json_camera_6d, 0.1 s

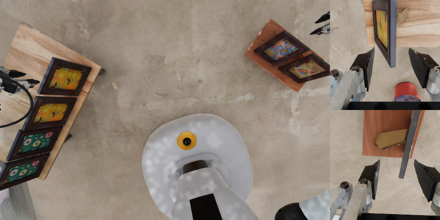R 564 -309 741, -11 -3 99, -42 91 -2, 45. L -415 -97 607, 9 -20 98, -85 -52 -3, 45. Camera 1162, -1 21 -98
{"right": {"position": [0.564, -0.309, 0.741], "rotation": [0.902, 0.416, 0.114, -0.416, 0.909, -0.017], "gripper": 0.045}, "left": {"position": [-0.415, -0.097, 0.607], "rotation": [-0.517, 0.828, 0.217, -0.852, -0.523, -0.033], "gripper": 0.045}}

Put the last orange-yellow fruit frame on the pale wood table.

{"done": true}
